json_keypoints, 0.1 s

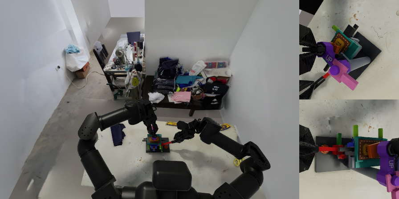R 413 -93 148, -4 50 -87, 100 7 0, 8. L 404 65 240, -27 -27 -92, 70 -71 0, 10. Camera -62 75 1182, 63 3 -77, 7 -100 1
{"right": {"points": [418.0, -152.9, 251.6, 399.5, -94.1, 147.7, 427.5, -92.0, 147.6]}, "left": {"points": [437.3, 96.7, 351.0, 415.0, 54.2, 240.0, 393.9, 75.5, 240.1]}}

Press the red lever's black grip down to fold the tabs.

{"right": {"points": [417.9, -153.8, 250.7, 399.4, -94.9, 146.8, 426.9, -92.9, 146.8]}, "left": {"points": [437.1, 96.6, 350.9, 411.3, 57.7, 239.9, 397.2, 71.9, 240.0]}}
